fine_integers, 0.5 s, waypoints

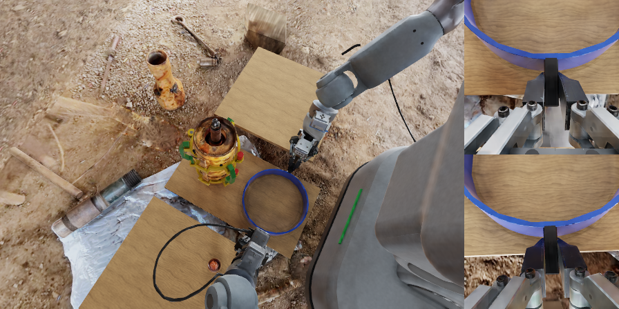R 218 -102 82, 1 56 -83, 100 1 1, 12. L 218 141 84, 0 -56 -83, -100 0 -1, 12. Camera 255 238 917, 18 -32 -93, -87 -49 0
21785,-10172,8172,-18715,-18949,-5910,1208,21788,14092,8441,18812,-18866,5846,1199

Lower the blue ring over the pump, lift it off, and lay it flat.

21813,-10054,7953,-18661,-18930,-5921,0,21770,14209,8077,18866,-18857,5814,0
